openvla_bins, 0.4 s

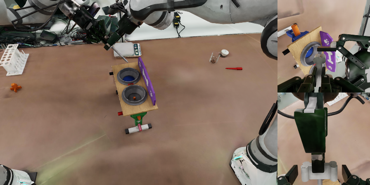R -139 -222 840, -67 50 55, 24 -55 80, 88. L -148 -235 832, 70 66 25, 67 -50 -56, 12. Camera 857, 0 -62 -79

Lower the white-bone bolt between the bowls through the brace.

155 127 101 138 151 136 255 126 127 128 128 128 128 1
